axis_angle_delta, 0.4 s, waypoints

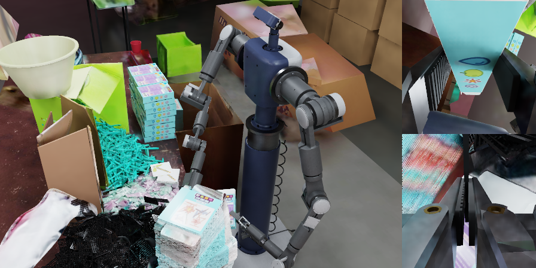R 529 297 75, 54 70 -47, 49 -71 -50, 3. L 245 216 -101, 36 -93 8, 34 21 92, 35. Camera 869 1473 1329, -28 -78 -56, -94 34 0

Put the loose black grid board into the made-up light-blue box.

right position: -0.9 -0.4 1.3; rotation: -0.25 0.55 -0.80 0.7; gripper: 0.0
left position: 0.2 0.0 0.2; rotation: -0.76 0.48 0.43 0.2; gripper: 3.2
